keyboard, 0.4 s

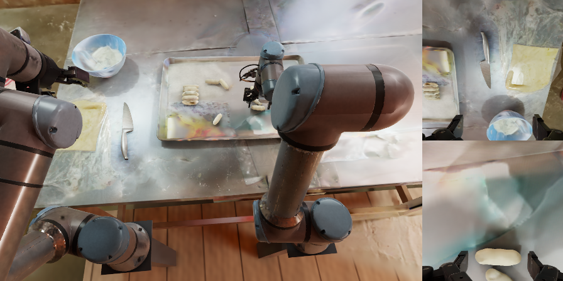R 193 904 646, 0 100 0, -99 0 13, 77. L -390 522 450, -6 89 45, -100 -3 -7, 87. Camera 927, -1 88 47, 100 1 0

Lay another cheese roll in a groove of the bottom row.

-
